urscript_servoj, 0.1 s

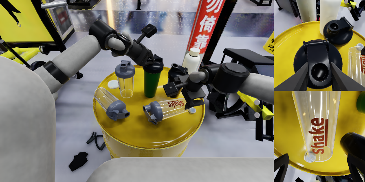R joints -31 66 -45 -142 -30 42 -74, 442 -136 118, 19 11 -98, 94 26 21, 89. L joints -38 37 -30 -117 40 55 -24, 569 -1 226, 40 -68 -62, -87 -50 -1, 33. Torso joints 689. Base. Camera 63 59 545, 70 0 -71, 0 -100 1
servoj([-0.5360, 1.1506, -0.7912, -2.4852, -0.5222, 0.7298, -1.2845]) # right
rq_move(2) # right
servoj([-0.6576, 0.6454, -0.5318, -2.0392, 0.7047, 0.9572, -0.4104]) # left
rq_move(161) # left
set_torso([0.689])
set_base([0.000, 0.000, 0.0000])

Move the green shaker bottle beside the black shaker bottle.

servoj([-0.6042, 1.1365, -0.8808, -2.4485, -0.5168, 0.7298, -1.2590]) # right
rq_move(0) # right
servoj([-0.6542, 0.6477, -0.5323, -2.0400, 0.7059, 0.9575, -0.4098]) # left
rq_move(255) # left
set_base([0.000, 0.000, -0.0003])
